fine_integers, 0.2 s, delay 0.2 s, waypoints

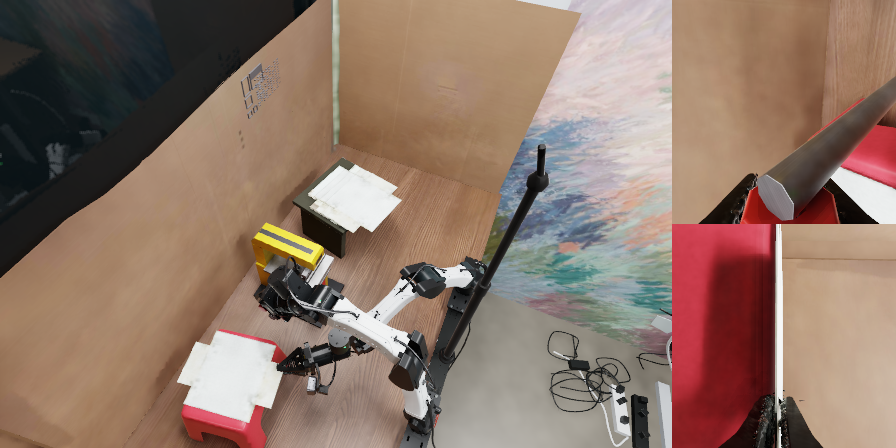R 412 328 206, 73 69 -1, 0 1 100, 2. L 514 218 334, 76 -3 -64, -64 1 -77, 29. Camera 106 617 1367, 26 -55 -79, -90 -43 0
41159,32754,20558,7445,17492,17297,200,51403,21813,33356,-16931,17252,-8148,2913

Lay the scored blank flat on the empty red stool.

41503,33314,19554,7339,17479,17381,0,51369,21811,33312,-16902,17232,-8159,2808
